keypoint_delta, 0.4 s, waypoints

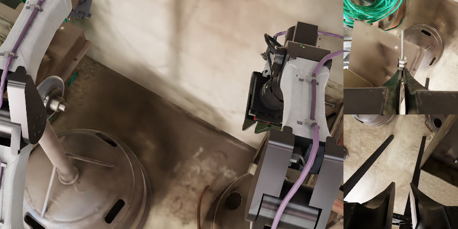R 167 821 389, -22 96 18, 96 25 -16, 23. L -227 777 656, -20 77 60, 94 33 -11, 3. Camera 1907, 0 89 45, 100 0 0

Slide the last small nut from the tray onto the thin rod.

R500500500504501499496499501 L474565487451516453461515449
